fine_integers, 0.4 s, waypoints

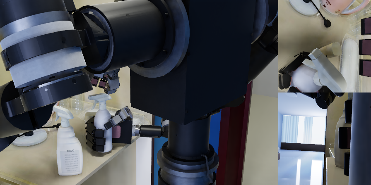R 495 -58 119, 13 61 78, 31 72 -62, 12, tips -23 94 157, -26 109 138, -35 127 113, -30 148 90. L 525 -109 269, -23 -82 -53, -97 22 8, 61, tips -22 -98 159, -22 -160 172, -27 -182 148, -27 -200 119. Base. Camera -518 815 757, 64 -69 -34, -73 -68 0
49461,-5790,11861,-6793,133,-3522,1214,-2322,9360,15705,-2562,10853,13801,-3527,12701,11338,-2997,14805,8981,52457,-10945,26929,14187,-16917,6920,6069,-2230,-9769,15865,-2193,-16037,17235,-2691,-18195,14755,-2652,-19990,11922,0,0,0

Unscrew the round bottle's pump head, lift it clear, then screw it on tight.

49719,-5902,11521,-6792,271,-3862,1074,-2368,9353,15692,-2559,10863,13810,-3507,12712,11345,-2974,14818,8989,52547,-11096,27816,14191,-16913,6910,6011,-2220,-9769,15872,-2199,-16031,17230,-2687,-18201,14760,-2651,-19992,11923,0,0,-2
